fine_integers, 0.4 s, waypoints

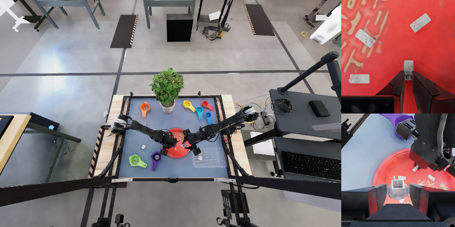R -141 -83 142, -21 58 -79, 90 44 8, 32. L -118 30 21, -8 -30 -95, -96 27 -1, 8. Camera -301 19 1035, 43 0 -90, 0 -100 0
-14097,-8315,14157,-13329,-21977,-5514,3250,-11785,3010,2109,17439,-22971,2805,758

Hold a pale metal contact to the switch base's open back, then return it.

-14096,-8317,14156,-13319,-21977,-5521,0,-14890,-1135,11937,20972,-18534,6794,0
